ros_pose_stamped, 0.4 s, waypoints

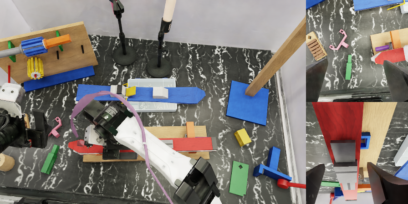R 244 33 127, 0 0 -100, 99 12 0, 70. L 232 299 286, 76 -6 -65, -8 -100 -1, 91. Camera 57 -41 893, 41 3 -91, 10 -100 1
right_pose: {position: {x: 0.2445, y: 0.0331, z: 0.1269}, orientation: {x: -0.662, y: -0.749, z: -0.001, w: 0.002}}
right_gripper: {position: 0.0696}
left_pose: {position: {x: 0.2323, y: 0.2985, z: 0.2861}, orientation: {x: 0.907, y: -0.038, z: 0.419, w: 0.014}}
left_gripper: {position: 0.0912}

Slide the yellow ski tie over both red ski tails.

right_pose: {position: {x: 0.2448, y: 0.0311, z: 0.1384}, orientation: {x: -0.666, y: -0.746, z: -0.001, w: 0.002}}
right_gripper: {position: 0.0701}
left_pose: {position: {x: 0.2322, y: 0.2986, z: 0.2861}, orientation: {x: 0.907, y: -0.038, z: 0.419, w: 0.014}}
